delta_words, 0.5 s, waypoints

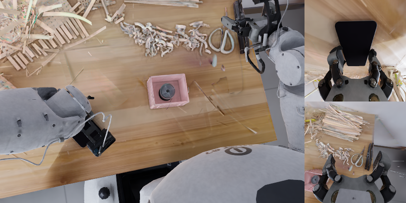R 356 659 358, -26 59 76, 95 -1 33, 120. L -92 834 70, 0 100 0, -72 0 -69, 72. Camera 844, 16 97 16, 99 -16 0

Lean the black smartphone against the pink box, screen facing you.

R left 11 up 6 near 11 tipaway 3 ccw 5 tipright 1 close 24 L up 19 cw 1 close 41
